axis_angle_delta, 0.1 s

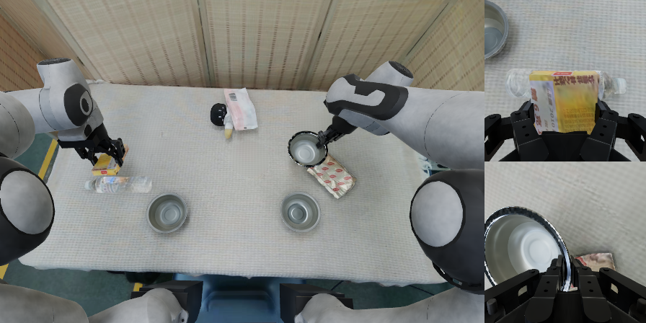R 537 -260 102, -15 31 -94, 39 -86 -34, 7. L 432 443 123, -41 -3 -91, -7 100 0, 62. Camera 143 7 875, 38 1 -92, 3 -100 1

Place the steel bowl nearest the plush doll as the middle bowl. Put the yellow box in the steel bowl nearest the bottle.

right position: 0.0 0.1 0.1; rotation: 0.95 0.25 0.17 0.1; gripper: 0.0
left position: -0.8 -0.7 -0.1; rotation: 0.85 0.37 -0.38 0.1; gripper: 2.2
